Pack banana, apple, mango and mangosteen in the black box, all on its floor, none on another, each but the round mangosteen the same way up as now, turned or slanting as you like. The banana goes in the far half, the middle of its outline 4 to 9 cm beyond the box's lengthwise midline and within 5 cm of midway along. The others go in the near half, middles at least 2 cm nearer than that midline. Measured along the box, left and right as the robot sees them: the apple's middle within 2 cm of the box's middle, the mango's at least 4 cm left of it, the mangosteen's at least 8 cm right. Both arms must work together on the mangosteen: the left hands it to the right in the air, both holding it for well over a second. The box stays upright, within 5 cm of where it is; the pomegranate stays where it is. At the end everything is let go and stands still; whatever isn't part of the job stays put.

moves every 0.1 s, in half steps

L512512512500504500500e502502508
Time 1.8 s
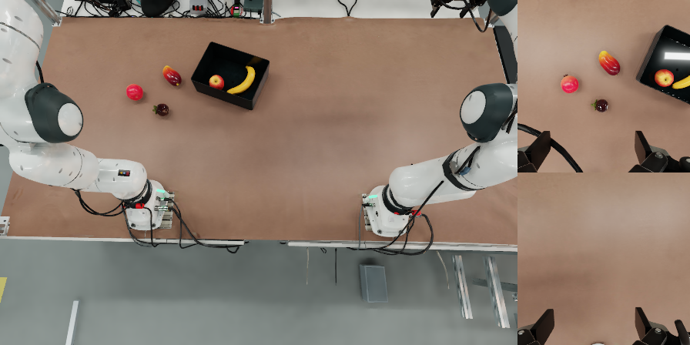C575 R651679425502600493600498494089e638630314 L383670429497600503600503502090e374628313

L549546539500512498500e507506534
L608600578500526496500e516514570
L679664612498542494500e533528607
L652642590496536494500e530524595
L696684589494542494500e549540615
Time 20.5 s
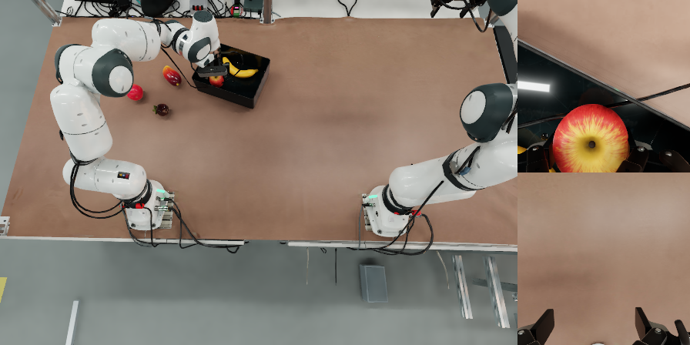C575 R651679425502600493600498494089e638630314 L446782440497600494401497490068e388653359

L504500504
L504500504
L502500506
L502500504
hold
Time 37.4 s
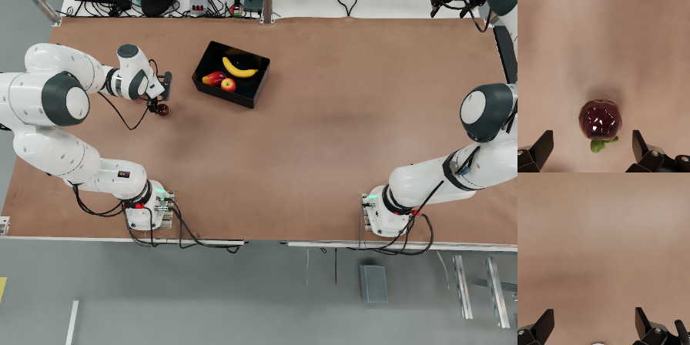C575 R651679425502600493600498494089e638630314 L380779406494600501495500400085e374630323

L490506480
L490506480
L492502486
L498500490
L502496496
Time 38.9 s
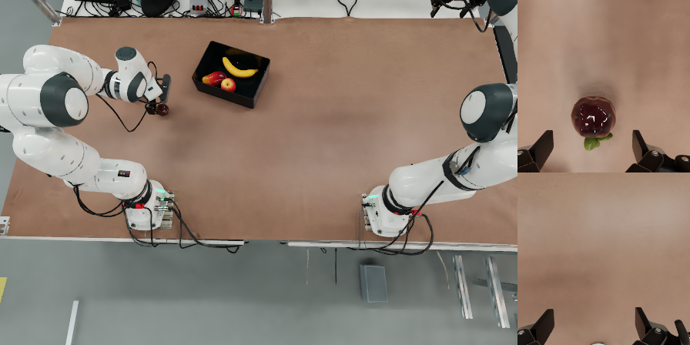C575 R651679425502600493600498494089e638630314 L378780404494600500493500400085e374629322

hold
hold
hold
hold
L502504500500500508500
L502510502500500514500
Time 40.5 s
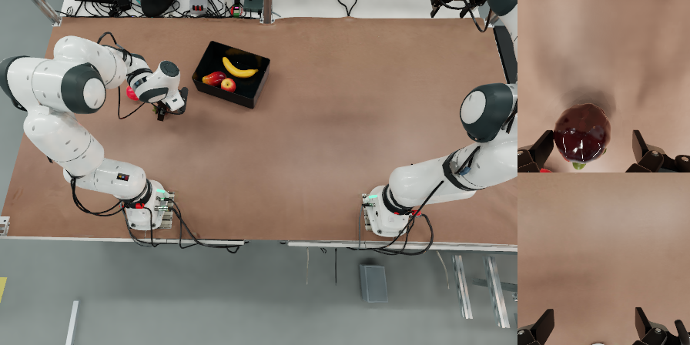C575 R651679425502600493600498494089e638630314 L378790402459591500495498400085e379635335

L495524524
L499522524
L499522524
L499522524
L500522520502502502460
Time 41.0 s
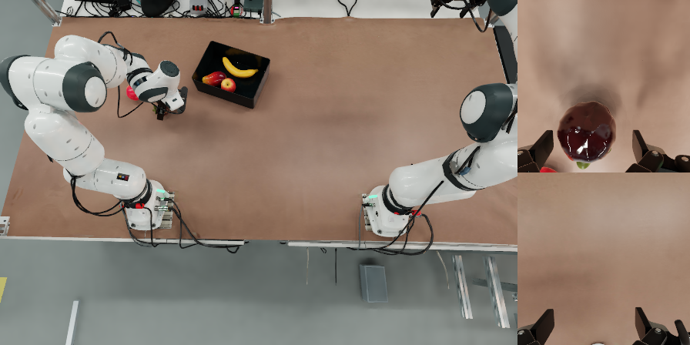C575 R651679425502600493600498494089e638630314 L377790404458591502495499400085e380635337

L504520514502502500460
L504512508500500500460
L504502502500500500460
L502496500500500500460
L502494500500500498460
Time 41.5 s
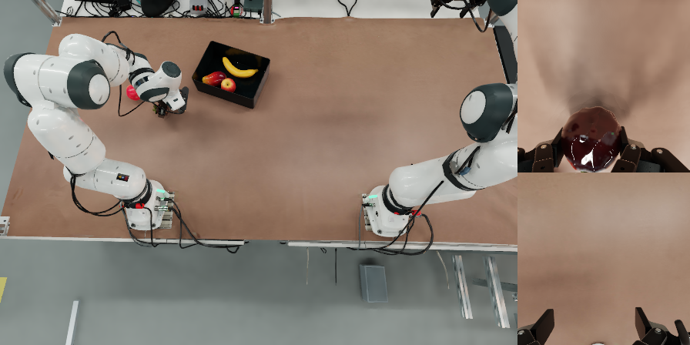C575 R651679425502600493600498494089e638630314 L377792405457590502495500400057e380636339

L504480500500500498460
L504466498
L520440496502488494490
L534416491504476490490
L562402485508456482490
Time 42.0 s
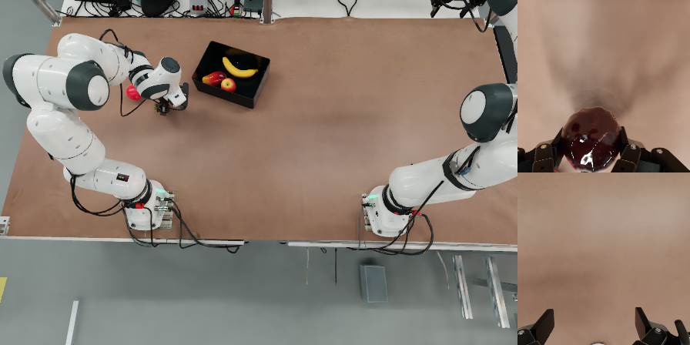C575 R651679425502600493600498494089e638630314 L379790407460592501500502400057e380636338

L584396478511442478490
L597398472513432474490
L603406468513426472490
L605414466513422470490
L603418468513422470490
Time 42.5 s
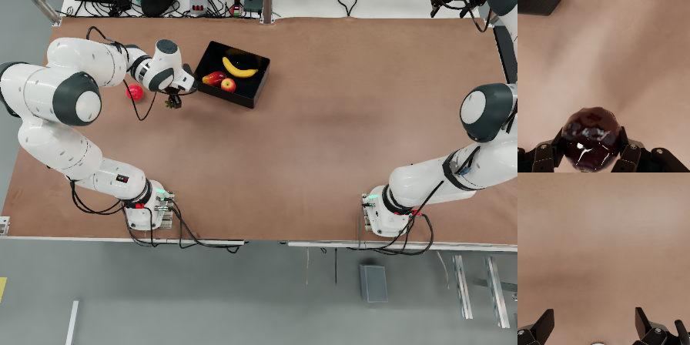C575 R651679425502600493600498494089e638630314 L399776407479598497546507412057e380631327

R486506496500500504500 L603420468513422468490
R472510493500500508500 L605420468513422468490
R434524484502500518500 L607422469509420468490
R399538474503500526500 L609424469507420468490
R365552461505500534500 L607430471499420468490
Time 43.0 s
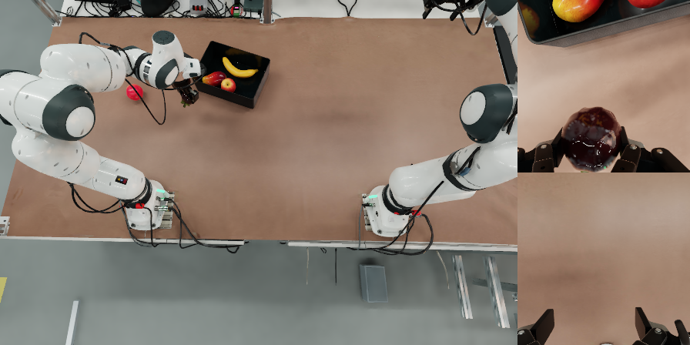C575 R642682426493600493600506495089e638629313 L420766405499600498585500447057e380629319

R343558448505502538500 L607432473491420468490
R333562438505502542500 L607436475487422466490
R330562430507504544500 L609438475483422466490
R332562430507504544500 L609438473479422466490
R334562430507506544500 L611438471479422466490
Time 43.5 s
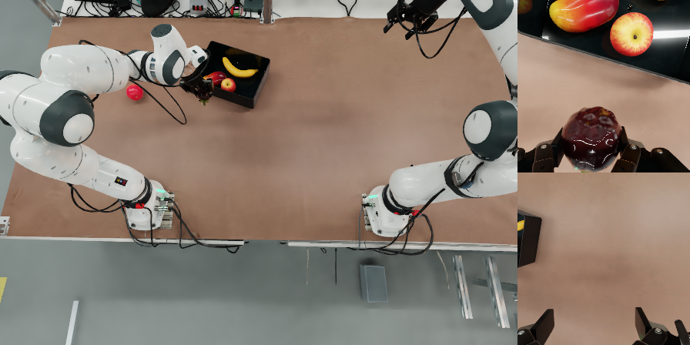C575 R611693419467594494594533496089e636628304 L439758404520598496598480497057e381629317

R336562430507506544495 L613438471479424466490
R338562432507504544495 L613438473479424466490
R340562432507504544494 L615440475477424467490
R342562434507502544500 L614444477475424467490
R345560438507502544500 L612448479467428467490
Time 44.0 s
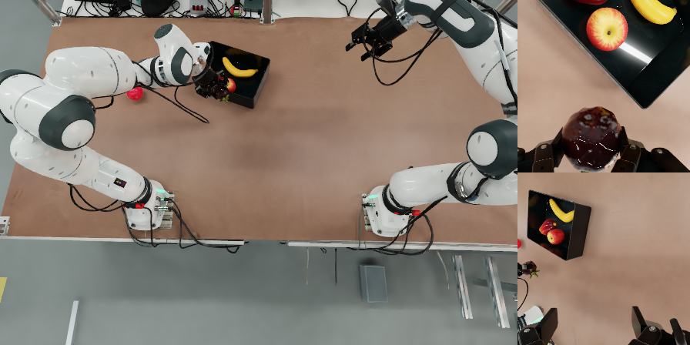C575 R578705410441581496581558495083e635627297 L460751401540592497582466547057e383629317

R347560440509502544500 L610452481461432467490
R347558442509502542500 L612458485455434467490
R349558444509504542500 L616466489453436467490
R349560450507504542500 L620470489449436465490
R349564460507502542500 L624470489449436465490
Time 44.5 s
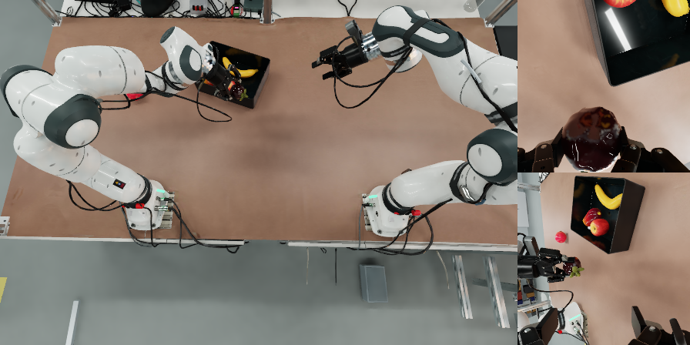C575 R547715400420560499560580498083e633627297 L479746399558581494546473585057e386630319

R351572473505502536500 L620470491451438465490
R354578487503502528500 L618468493453438467490
R370574499503502522495 L602470494459446471490
R384564509502502518495 L588470496465454475490
R414542518502502512495 L566472496476466481490
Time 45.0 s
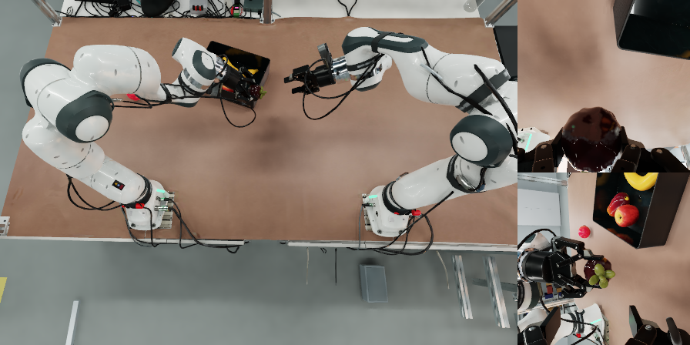C575 R522727395411545499545589499078e626629309 L497744398572569496510495599057e391632324

R438528521502502508500 L550472499484474484490
R464512521504504506500 L532474501492484488490
R480502516504504504500 L520474500496490490490
R492498512 L514476500498494492490
R496498508 L512476498500496494490
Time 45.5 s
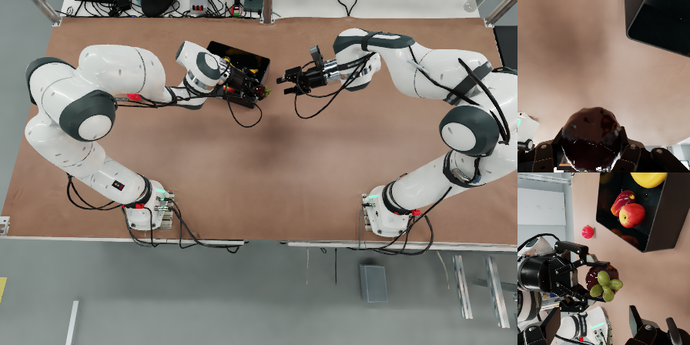C575 R517730397410543499543590499078e623631315 L501743398575567498503501600057e392633325

R496498508 L512476498502496494490
R496500506 L512478498502498494490
R496500504 L508480496502498494490
L504484496
L498488498
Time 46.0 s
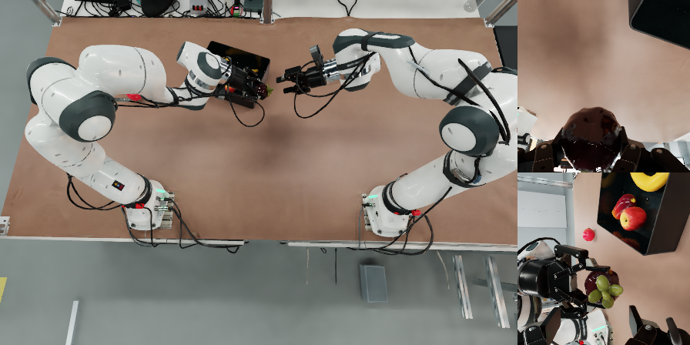C575 R516730397409542501542591499078e623631315 L503741398576565499501502600057e392633325

L494492500
L492492500
L492494498
L494496496
L496498492
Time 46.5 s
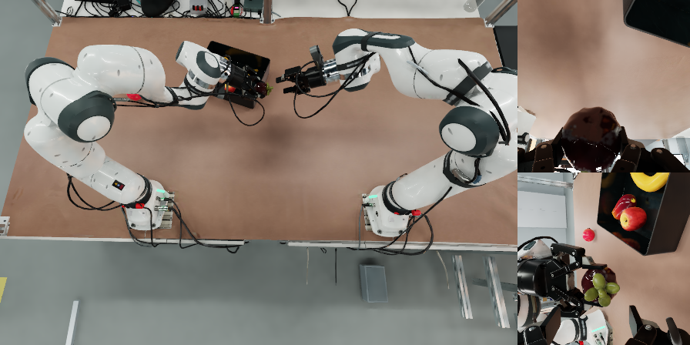C575 R516730397409542501542591499078e623631315 L503740399577564500501500600057e392633325

L496502492
L496504492
L496502494
L496502496
hold
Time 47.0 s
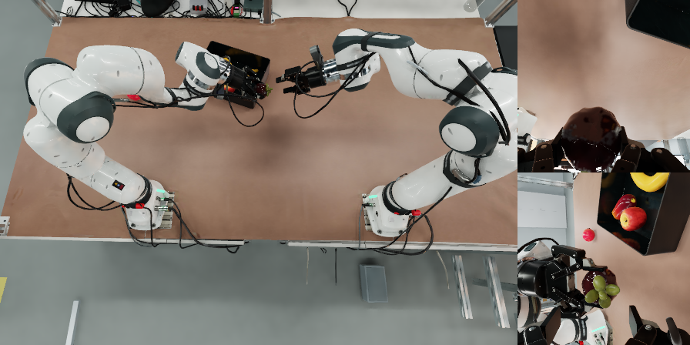C575 R516730397409542501542591499078e623631315 L502741398576564499501500600057e392632324

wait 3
R490508502
R478514505
R452530507
R428544508
R414550508
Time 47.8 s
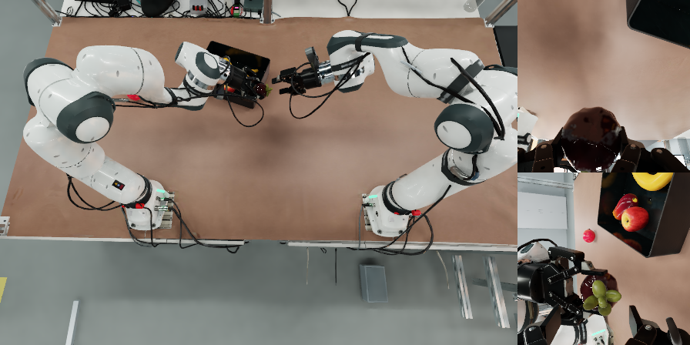C575 R511732398409542502542591499078e620632318 L502741398577564499501500600057e392632324

R410552508
R424542510
R440532511
R456520511
R468514509
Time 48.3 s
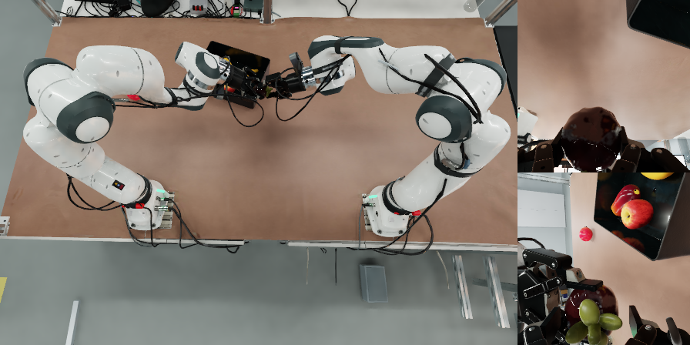C575 R498740398410543501543590499078e614637326 L502740398577564499501500600057e392632324

R480506506
R488502504
R494500502
hold
hold
hold
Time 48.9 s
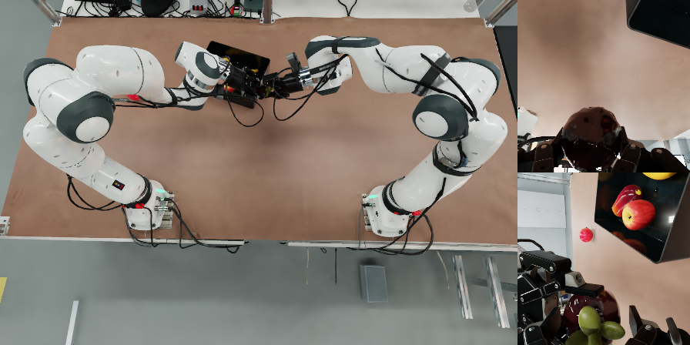C575 R497740399409542501542591499078e612638327 L502741398577564499501500600057e392632324

R498500500500500500460
R498500500500500500460
R500500500500500500460
R502502500500500500460 L504498500
R502502500500500500460 L504498498
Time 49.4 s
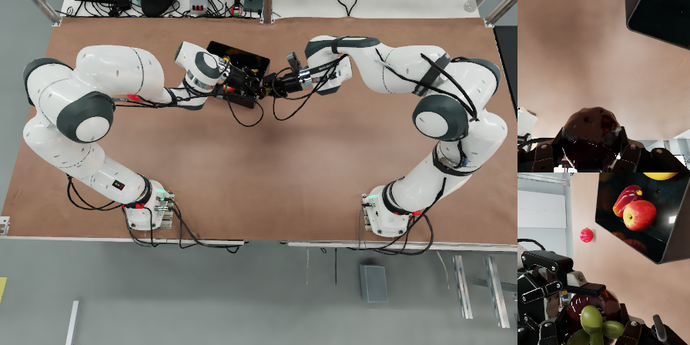C575 R496740399409542501542591499058e612638327 L502741398577564499501500600057e392632324

R502502500500500500460 L504498498
R502502500500500500460 L504498498
L504498498
L504498498
L504498498
L504498498
L504498498
L504498498
L504498498
L504498498
L504498498
L504498498
L504498498
L504498498
L504498498
L504498498
L504498498
L504498498
L504498498
L504498498
L504498498
L504498498
L504498498
L504498498
L504498498498500500523
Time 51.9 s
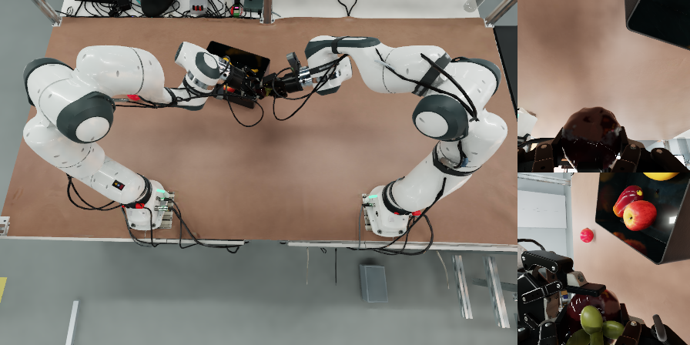C575 R496740399409542501542591500058e612638328 L502741398576565499501500600057e392632324

L504498498498500500523
L504498498498500500523
L500500500500500500516
R512490502 L472502511
R524478501 L452500519
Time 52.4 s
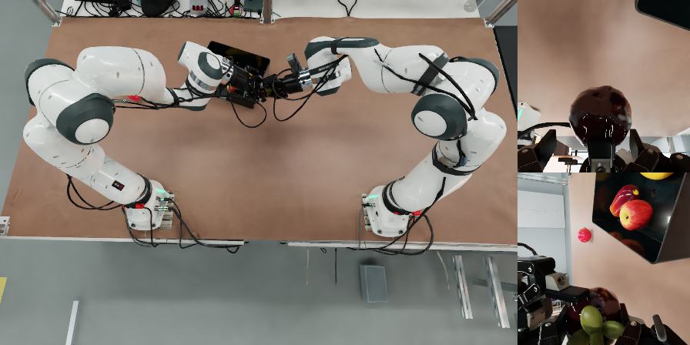C575 R497742399410543501543590499057e612639328 L506738396577563498502500600080e391632323

R532474511508490494490 L422478518
R540472517514480486490 L396458512
R523480527525464473490 L354450505500500516500
R497484538531454465490 L322450498501500530500
R471494549535448461490 L300464493499500546506
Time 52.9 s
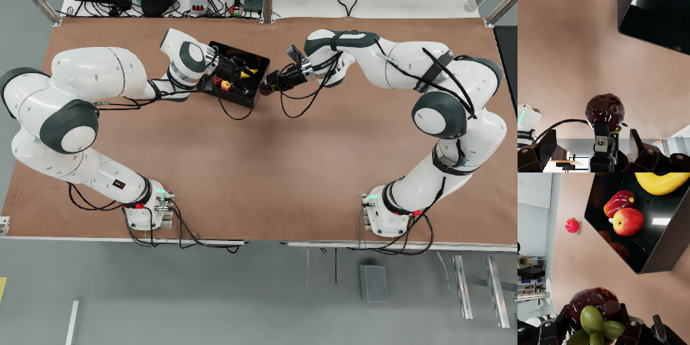C575 R502742404417556493554582520057e612639330 L490729400573568499502500600080e384629314

R451510557537446457490 L292480489499498554506
R441528563537446455490 L296494489501498558507
R438540567537446455490 L302504493501498558500
R438544573539446453490 L328510494501498552500
R442542575539446453490 L350512497501498546500
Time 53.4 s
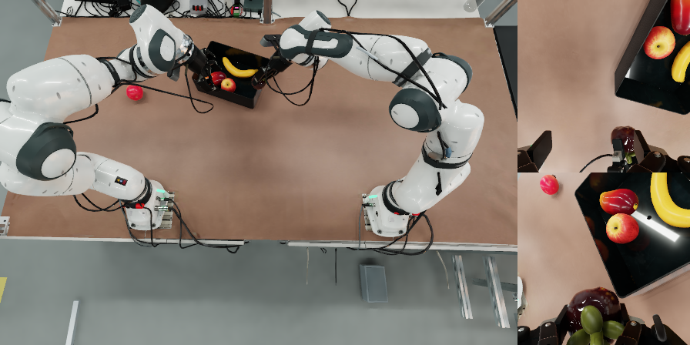C575 R495746413441579485559555560057e603648337 L459724399548588499502500600087e376627299

R444538579541446453490 L386514499501500534500
R446534579541446453490 L412514500501500526500
R452536577543446451490 L438516499500500518500
R456538575543448451490 L452518501500500514500
R460556571537458459490 L462518501500500512500
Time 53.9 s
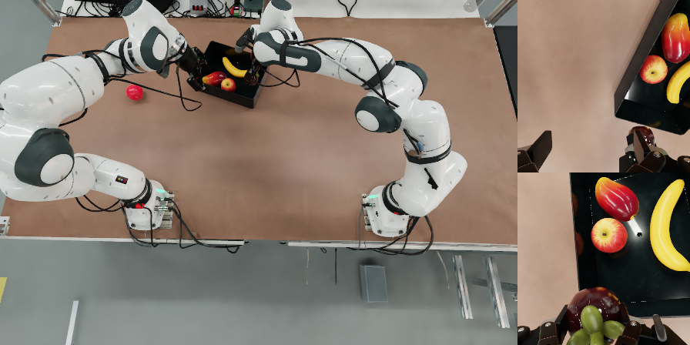C575 R488754423468594490543524587057e589664344 L450724398540592500502500600087e375627295

R462572567531468467490 L464516501500500510500
R475600557522480479490 L464516501500500510500
R489618546514490486490 L466516501500500510500
R499616536510496490490 L470512501500500508500
R503602530508500494490 L480506500
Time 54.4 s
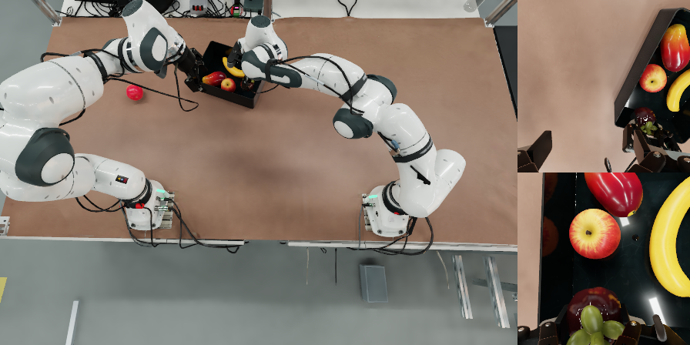C575 R483776428481598496533510594057e580685348 L446726399536593499502500600087e375627295

R501578526508500496490 L490502498
R501560522508500498490
R499538522508500498490
R498524520508500498490
R498514518508500498490
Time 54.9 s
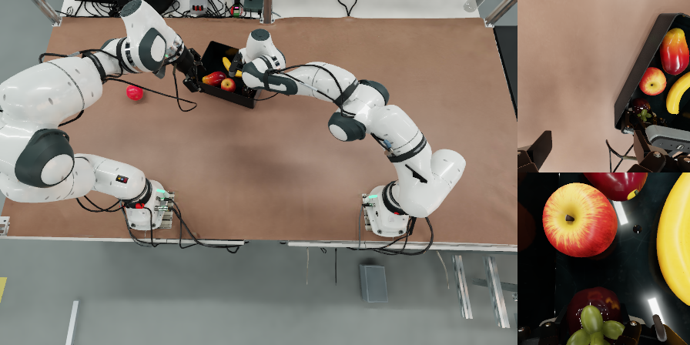C575 R483789429481598497532509594057e578693349 L445726399535594500502500600087e374627294

R498510518506500498490
R498502518506500498490
R498498516506502498490
R500498516506502498490
R502498514506502498490
R502498514506502498490
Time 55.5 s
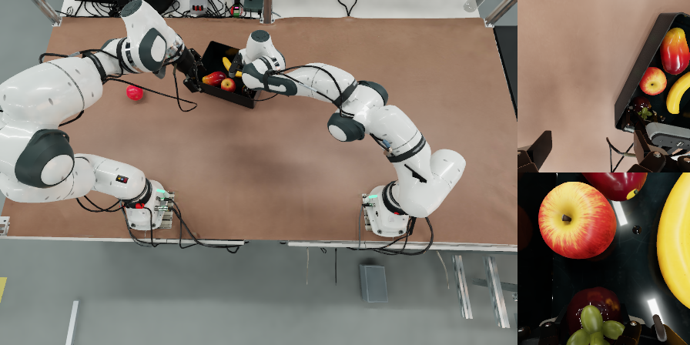C575 R483790429481598497532509594057e578694350 L445726398535594500502500600087e375627294

R500498514506502498490
R502498512504502498514
R500498510502502498513
R502482506502502498513
R504466504500502500506
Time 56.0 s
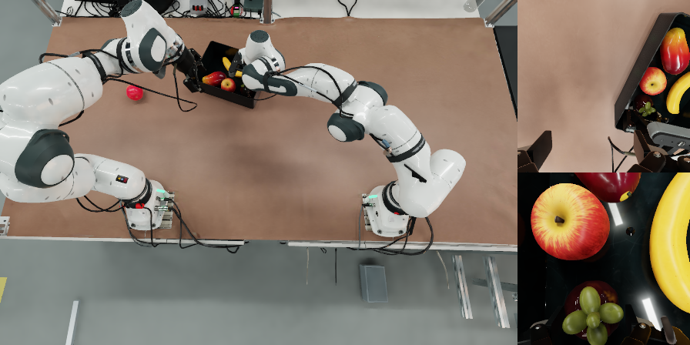C575 R483790431482598500532506594070e578695350 L445726398535594500502500600087e375627294

R510436500
R516408496
R518372490
R522346481494500496500
R523344475494500496500
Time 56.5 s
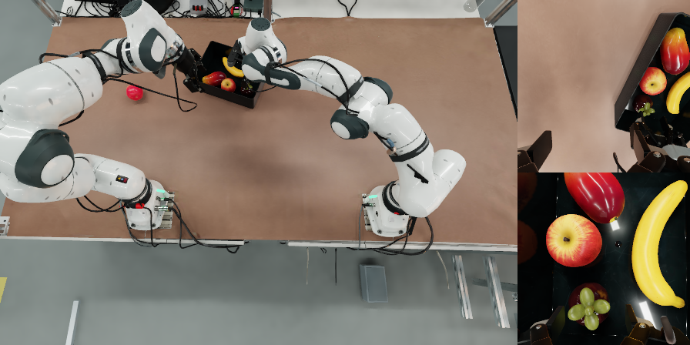C575 R483774435480598502533504594070e579689349 L445726398535594500502500600087e375627294

R521352473494500496500
R519388474494500496500
R519422474494500494500
R517458476494500496500
R514480480494500496500
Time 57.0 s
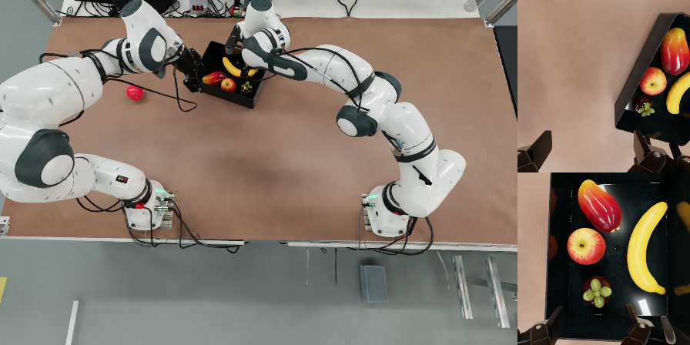C575 R483757434481598502533504594070e581681348 L445726398535594500502500600087e375627294

R514490480494500496500
R514492480494500496500
R512490482494500496500
R512490482494500496500
R510488484
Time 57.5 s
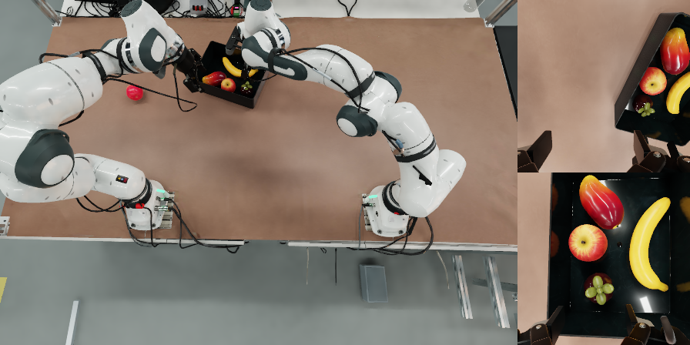C575 R484757432482598501533505594070e581680348 L445726398535594500502500600087e375627294

R508488488
R506488492
R504494496
R504500496
R504504498
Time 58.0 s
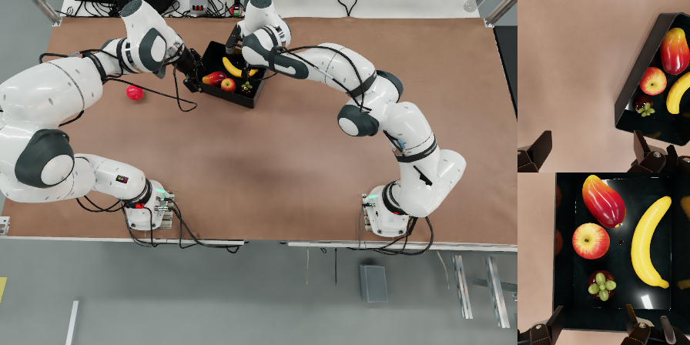C575 R485755432483598500533506594070e582679348 L445726398535594500502500600087e375627294

R502506498
hold
hold
hold
R498498502
hold
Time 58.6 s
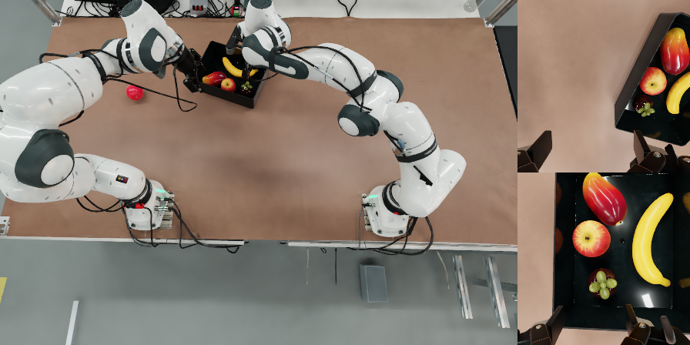C575 R485755431483599499533507594070e582679347 L445726398535594500502500600087e375627294

hold
hold
hold
hold
hold
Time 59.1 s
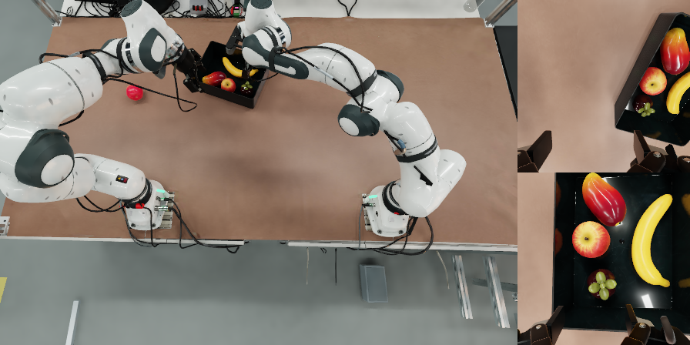C575 R485755431483599499533506594070e582679347 L445726398535594500502500600087e375627294

hold
hold
hold
hold
hold
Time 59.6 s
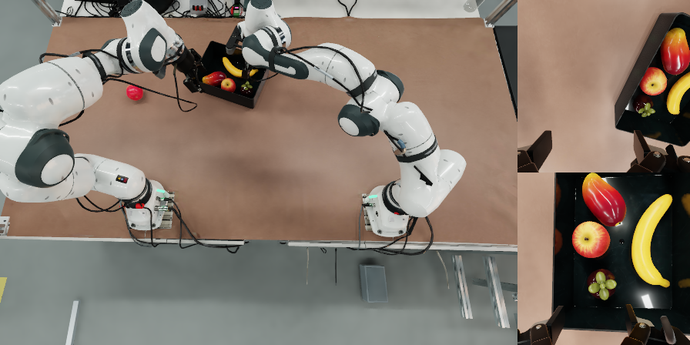C575 R485755431483599499533506594070e582679347 L445726398535594499502500600087e375627294

hold
hold
hold
hold
hold
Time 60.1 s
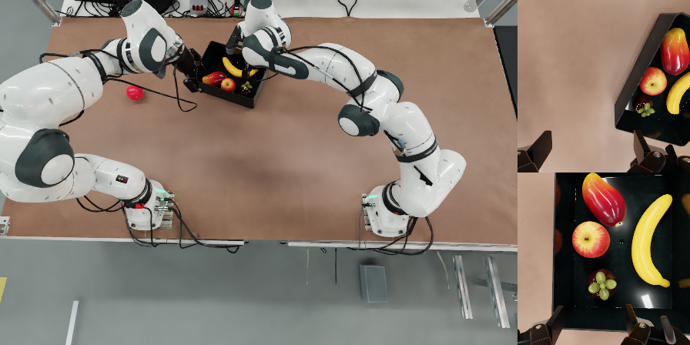C575 R485755431483599499533506594070e582679347 L445726398535594500502500600087e375627294

done
